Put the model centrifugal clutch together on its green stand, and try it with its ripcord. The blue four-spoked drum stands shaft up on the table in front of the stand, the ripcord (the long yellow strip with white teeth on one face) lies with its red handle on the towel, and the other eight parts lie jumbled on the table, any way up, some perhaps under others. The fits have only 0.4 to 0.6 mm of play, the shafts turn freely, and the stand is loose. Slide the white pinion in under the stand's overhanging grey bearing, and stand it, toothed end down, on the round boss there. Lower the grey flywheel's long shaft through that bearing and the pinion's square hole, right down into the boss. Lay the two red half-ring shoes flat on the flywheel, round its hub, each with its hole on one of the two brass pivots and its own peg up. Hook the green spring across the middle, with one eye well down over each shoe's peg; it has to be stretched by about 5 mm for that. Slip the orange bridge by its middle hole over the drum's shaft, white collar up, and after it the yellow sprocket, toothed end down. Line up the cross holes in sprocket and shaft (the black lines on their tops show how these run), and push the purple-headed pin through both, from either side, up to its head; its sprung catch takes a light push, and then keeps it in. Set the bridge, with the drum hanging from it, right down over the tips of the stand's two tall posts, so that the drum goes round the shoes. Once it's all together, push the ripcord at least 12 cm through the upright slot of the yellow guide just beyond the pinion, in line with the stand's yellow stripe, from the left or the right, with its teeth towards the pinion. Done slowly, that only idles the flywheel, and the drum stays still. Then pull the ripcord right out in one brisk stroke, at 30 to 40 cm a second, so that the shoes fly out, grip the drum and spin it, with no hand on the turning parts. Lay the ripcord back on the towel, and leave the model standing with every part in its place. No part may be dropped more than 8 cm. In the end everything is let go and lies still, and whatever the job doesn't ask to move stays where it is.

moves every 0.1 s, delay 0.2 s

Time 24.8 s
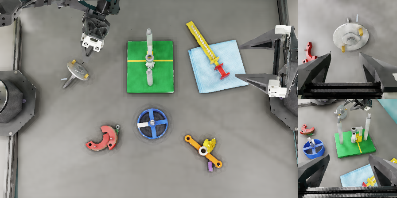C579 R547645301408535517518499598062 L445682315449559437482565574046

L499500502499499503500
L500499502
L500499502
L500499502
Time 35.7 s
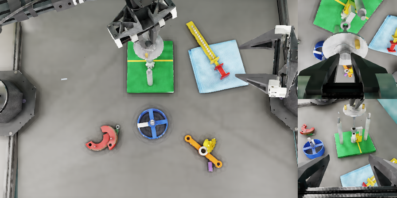C579 R547645301408535517518499598062 L494656315511598482587499549017

hold
L501501500
L501502500499500501490
L501504500
L501506501
L501507501
L501509501500500502490
L500511501
L501513501
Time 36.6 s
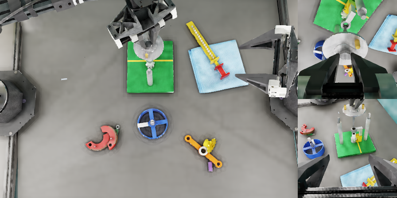C579 R547645301408535517518499598062 L495656315511598482587499549017

L501515500
L500515501
L500515500500501501490
L500516500
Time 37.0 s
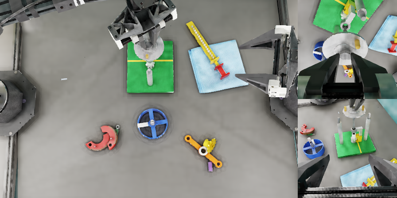C579 R547645301408535517518499598062 L495657315511598482587499549017

L500515500
L500514500
L500515500
L500512500
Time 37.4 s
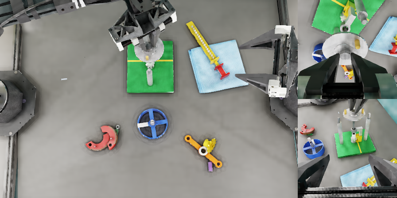C579 R547645301408535517518499598062 L495660315511598482587499549017

L500513501
L500515500
L500514500
L500515501
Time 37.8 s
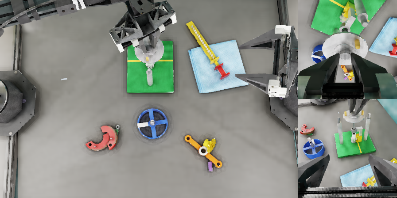C579 R547645301408535517518499598062 L495662315512598483587498549017

L500516501
L500515501
L499515501
L499514501
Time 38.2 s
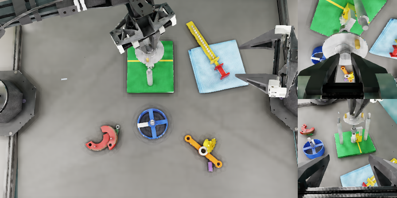C579 R547645301408535517518499598062 L495664315512598483587498549017

L500514501
L500514501
L499513501
L500512500
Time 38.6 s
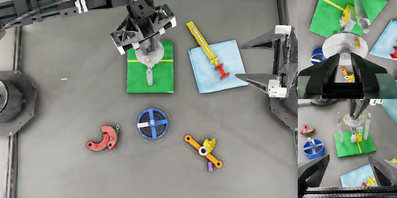C579 R547645301408535517518499598062 L495666315512598483587498548017

L500509501
L499509501
L499509501
L499509501
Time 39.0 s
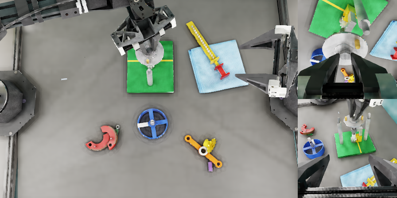C579 R547645301408535517518499598062 L495666315512598483587498548017

L499507501
L500504501
L500502501
hold
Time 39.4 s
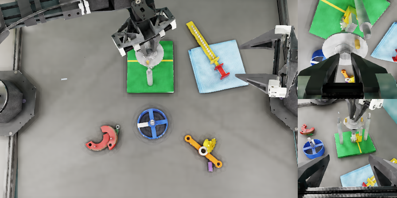C579 R547645301408535517518499598062 L495668315510598482588500548017

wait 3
L500501501
L500502500
L500503500
L500505499
L499505500499500501490
L500505500
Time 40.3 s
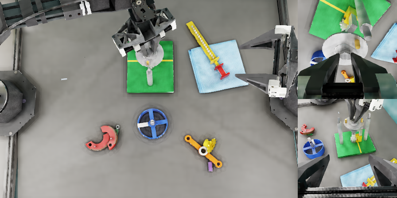C579 R547645301408535517518499598062 L495669315510598482587500548017

L499506500
L499505500
L499506500
L499506500
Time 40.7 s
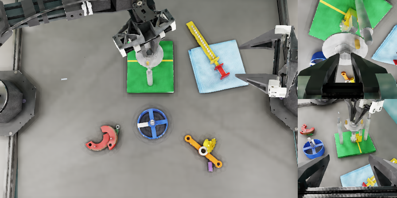C579 R547645301408535517518499598062 L495671315509598482587501549017

L500507500500500499490
L499507500
L500505500
L500504501
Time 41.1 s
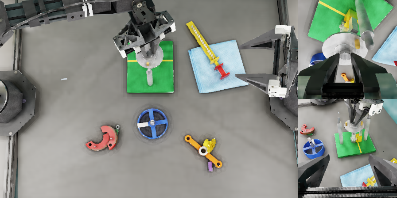C579 R547645301408535517518499598062 L495673315510598482587500549017

L500504501
L499506500
L499505501
L500505500
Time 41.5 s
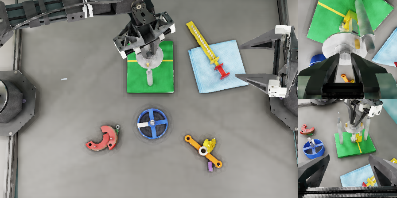C579 R547645301408535517518499598062 L495674315510598482587500548017

L500504500
L499504500
L500505500
L500503500
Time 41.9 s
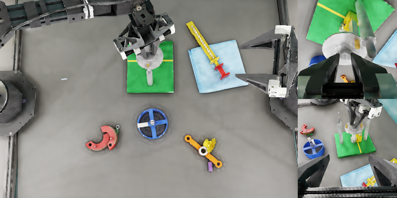C579 R547645301408535517518499598062 L495676315510598482587500549017

L500503500
L499503500
L499503500
L499503500
L500503500
L499503500
L499503500
L499503500
L500503501
L499503500
L499503500500500500514
L500503500500500499510
L499503501500500500507
L499502501
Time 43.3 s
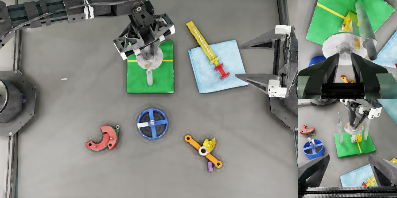C579 R547645301408535517518499598062 L495676315511598481587499549026

hold
L499502500
L501488501501500499500
L504475501502500497500
L503470501502500497500
L504466501502500497500
L502477500500499498500
